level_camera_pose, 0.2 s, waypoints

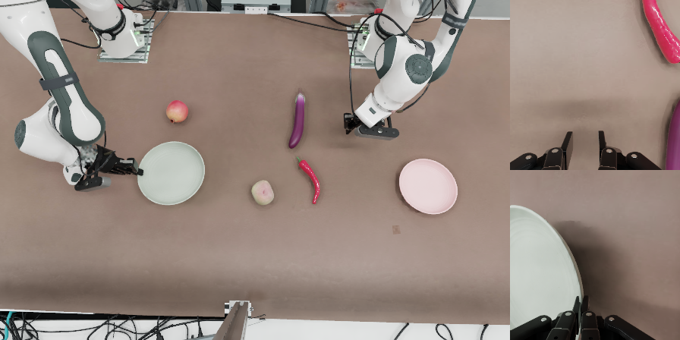R -386 972 320, 51 86 0, -86 51 -1, 5. L 336 941 459, -14 99 0, -99 -14 6, 31. Camera 1037, 0 95 32, 100 0 0
R404743330551586500414551499005 L584735365486599500401486506031

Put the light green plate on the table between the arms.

R424738341548587508414549486000 L606735356478598499402478501030
